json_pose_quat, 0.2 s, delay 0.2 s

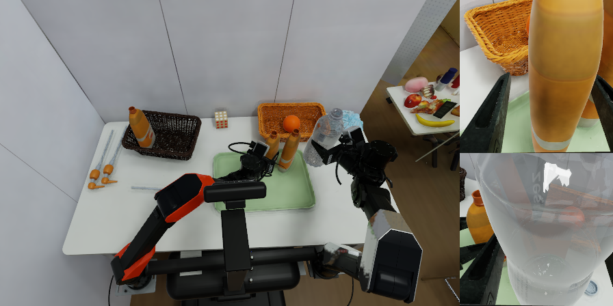R 312 -307 256, 89 42 -17, 42 -91 0, 73. L 364 -154 127, 81 -57 -17, -57 -82 0, 66. Camera -131 -7 863, 56 0 -83, -4 -100 -2
{"right": {"position": [0.312, -0.307, 0.256], "rotation": [0.139, -0.745, -0.166, -0.631], "gripper": 0.073}, "left": {"position": [0.364, -0.154, 0.127], "rotation": [0.195, 0.729, -0.229, 0.615], "gripper": 0.066}}

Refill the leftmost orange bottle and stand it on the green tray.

{"right": {"position": [0.313, -0.307, 0.256], "rotation": [0.139, -0.746, -0.166, -0.630], "gripper": 0.033}, "left": {"position": [0.311, -0.113, 0.144], "rotation": [0.194, 0.729, -0.231, 0.614]}}
